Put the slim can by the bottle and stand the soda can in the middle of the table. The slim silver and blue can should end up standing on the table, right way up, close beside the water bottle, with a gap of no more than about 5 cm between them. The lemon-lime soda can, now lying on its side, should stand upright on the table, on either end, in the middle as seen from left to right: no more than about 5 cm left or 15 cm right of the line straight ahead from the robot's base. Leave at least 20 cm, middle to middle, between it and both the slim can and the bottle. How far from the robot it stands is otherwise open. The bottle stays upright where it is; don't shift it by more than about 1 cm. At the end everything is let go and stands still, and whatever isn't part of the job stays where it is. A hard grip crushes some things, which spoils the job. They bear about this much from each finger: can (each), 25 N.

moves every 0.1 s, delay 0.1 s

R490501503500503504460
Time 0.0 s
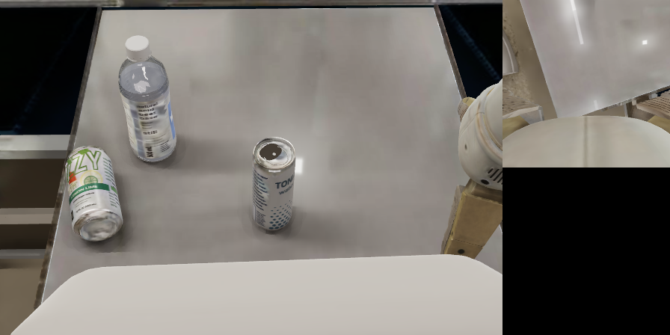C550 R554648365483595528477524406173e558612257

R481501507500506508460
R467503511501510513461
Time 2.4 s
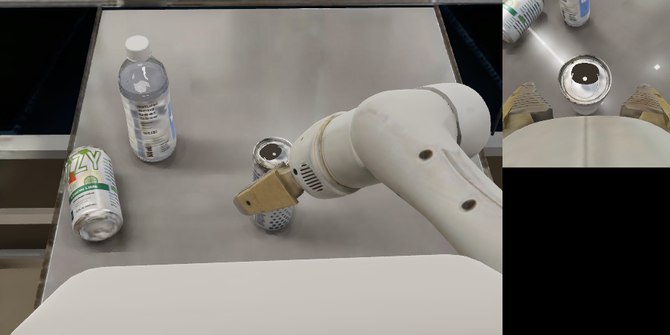C550 R506667387452575546431500427121e558613264

R499501501
hold
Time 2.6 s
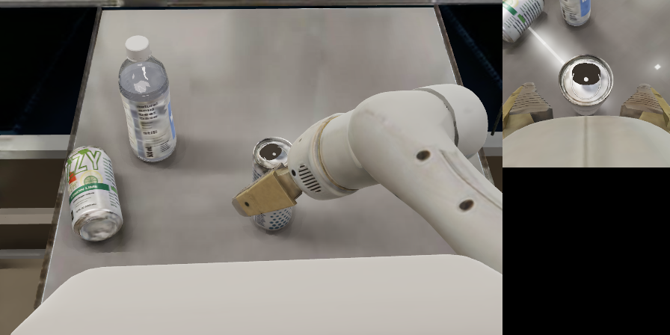C550 R506668387452575545431500427121e558613265

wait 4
R500500500500500500460
R499500500500500500460
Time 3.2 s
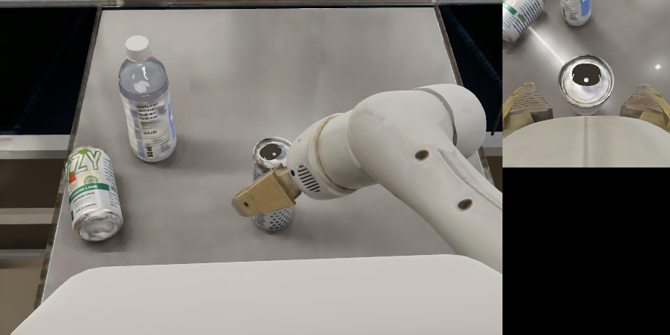C550 R506668387451575545432500427114e558613265

R500500500500500500460
R500500500500500500461
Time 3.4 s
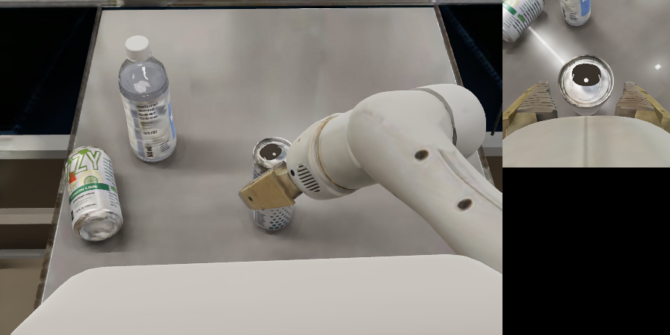C550 R506668387452575545431500427082e558613265

R500500500500500500473
R500500500500500500489
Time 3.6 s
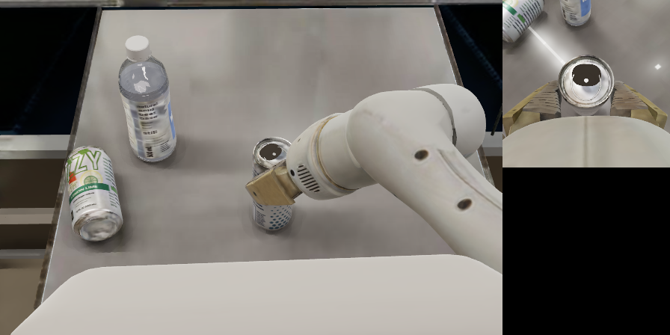C550 R506668387452575545431500427058e558613265

R500500500500500500493
R500500500500500500494
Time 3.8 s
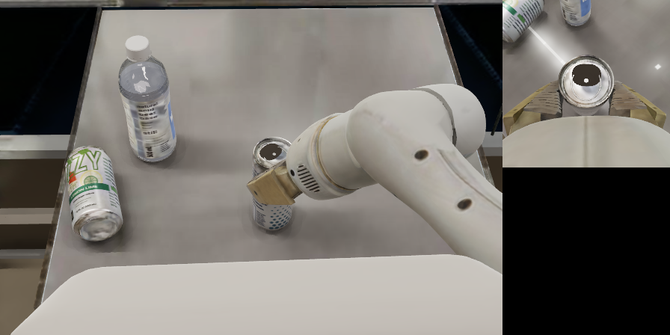C550 R506668387452575545431500427056e558613265

R499490501500500500494
R499479502500500500504
R490472515
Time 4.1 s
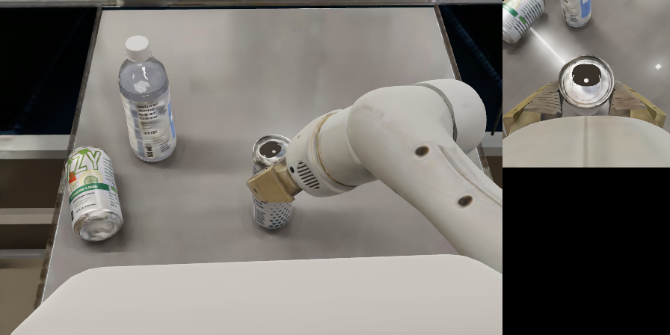C550 R505665388451575545432499427056e558613266

R481471527
R468484541
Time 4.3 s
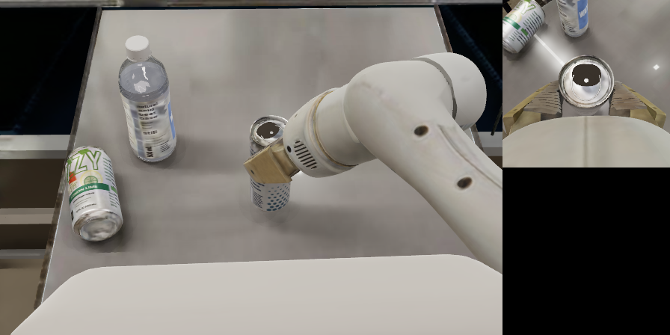C550 R503659391452575546431500428056e557613270

R463496550
R463509547
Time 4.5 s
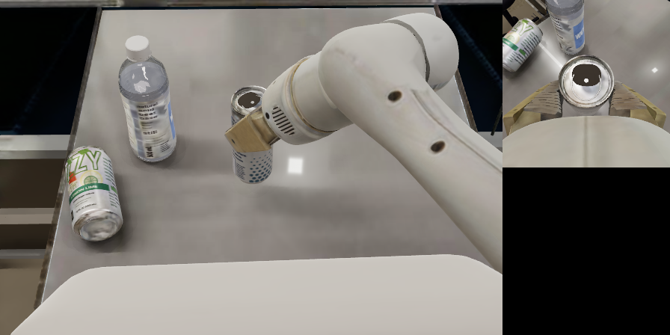C550 R497656400452575546431500428056e556615280

R467514542
R478520529
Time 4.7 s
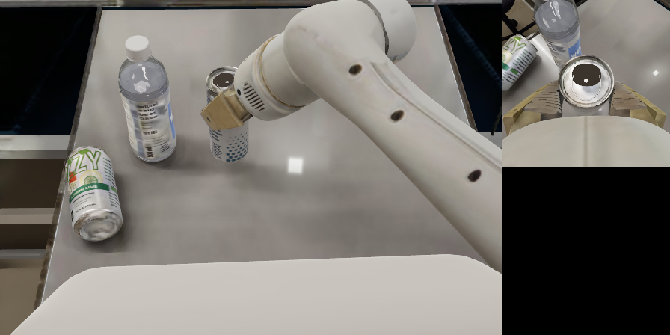C550 R490658410452575546431500427056e554617291

R485524518
R494521508
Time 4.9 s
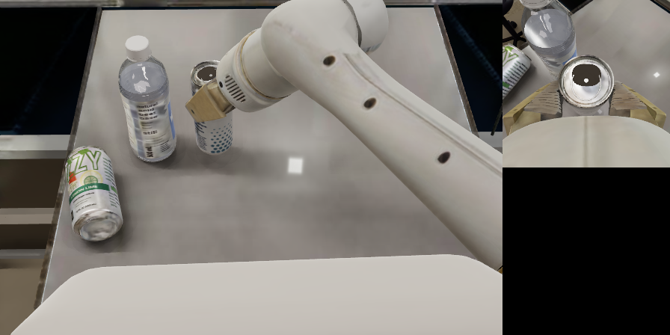C550 R486661415451574546432500427056e552619297

R496517503
R498510501
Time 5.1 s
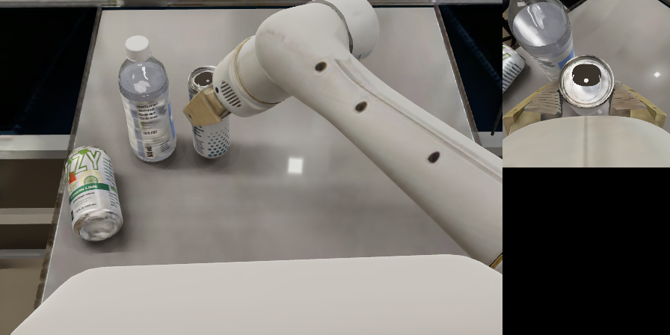C550 R485665417451575546432500427056e552619299

R500508500
R501504500
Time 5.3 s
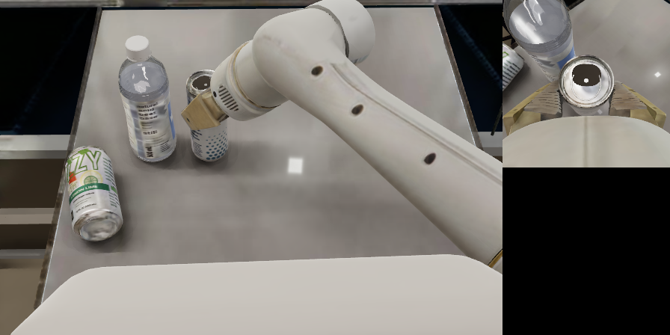C550 R484667417451575545432500427056e552620299

R502502500
R502501500
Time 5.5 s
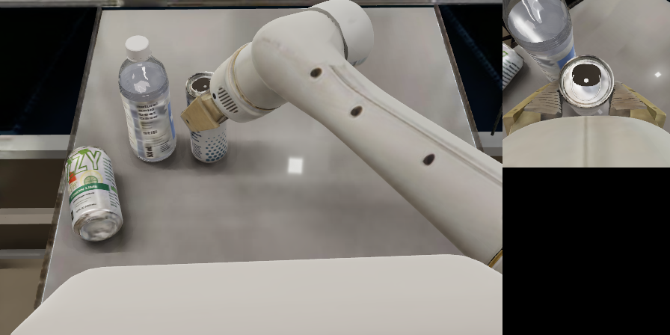C550 R484668417451575545432500427056e552620299

R502501500
hold
hold
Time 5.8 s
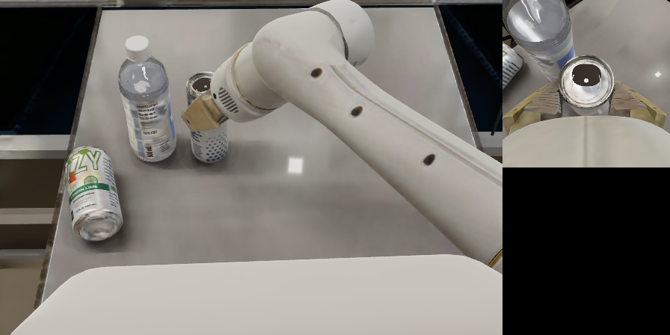C550 R484668417451575545432500427056e552620299

hold
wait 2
R500500500500500500540
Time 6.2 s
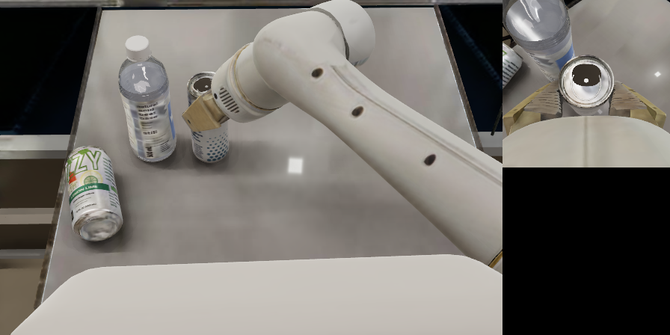C550 R484668417451575545432500427056e552620299

R500500499500500500540
R500500500500500500533
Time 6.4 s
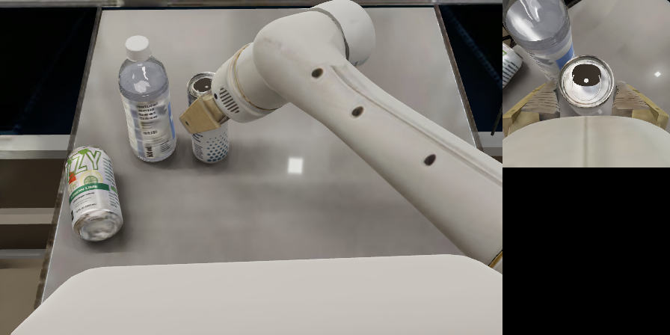C550 R484668417451575545432500427077e552620299

R500500500500500500514
hold
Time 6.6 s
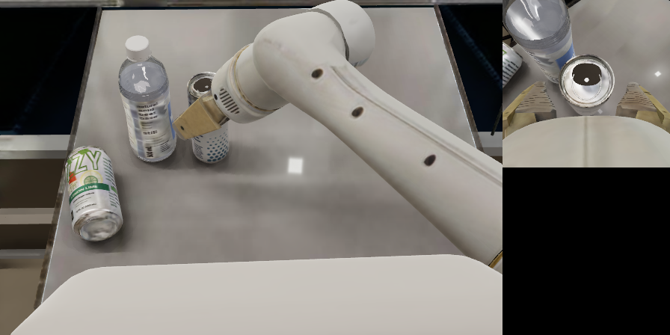C550 R484668417451575545432500427098e552620299

hold
hold
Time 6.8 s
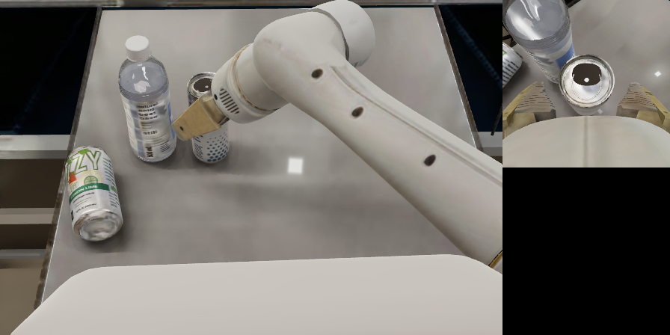C550 R484668417451575545432500427100e552620299

R505490495501500500513
R510481491501500500513
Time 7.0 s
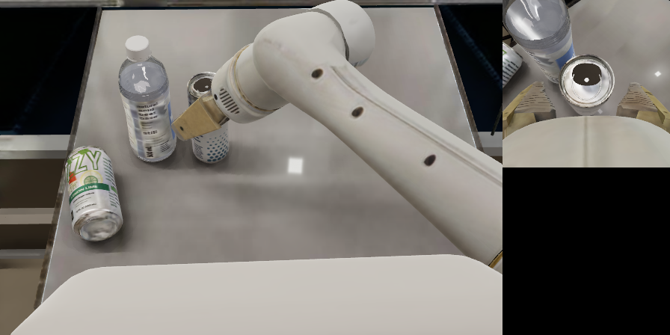C550 R485668416452575545432500427103e552619299

R512464483499502500507
R511454477497503499500
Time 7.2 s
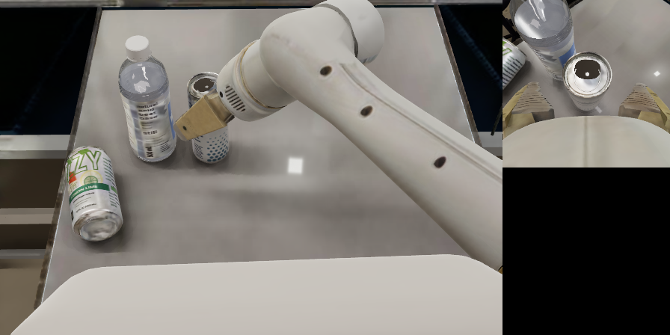C550 R487663414452575545431500428112e552618296

R488449473492509496500
R465452471487514493500
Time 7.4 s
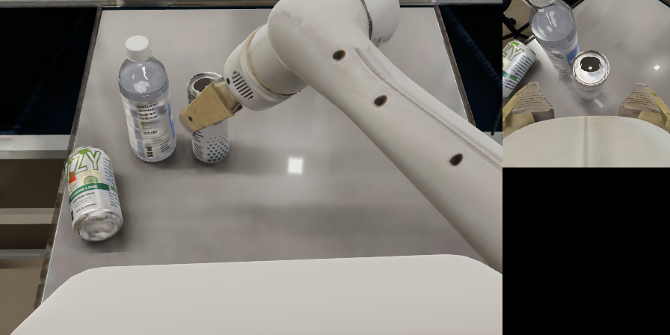C550 R489654409456579544427497432112e551617294

R441473471485515492500
R435495473483517491500
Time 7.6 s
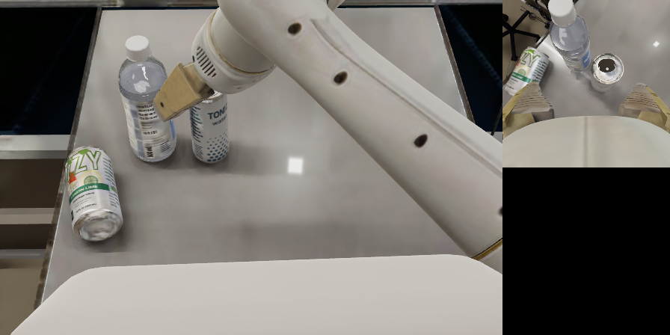C550 R482647403467586539419495442112e546616298

R436520474482515491500
R439536477483513493500
